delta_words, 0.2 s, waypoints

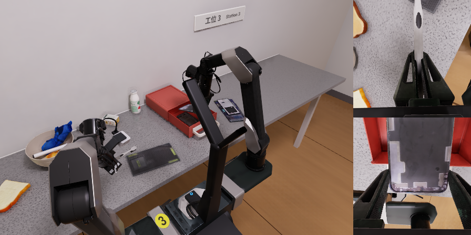R 116 657 949, -6 99 8, 76 -1 65, 73. L -232 630 572, 2 84 54, 76 34 -55, 10. Camera 800, 0 60 80, 100 0 0

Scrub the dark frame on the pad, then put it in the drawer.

R down 38 away 18 cw 1 close 11 L right 0 close 10
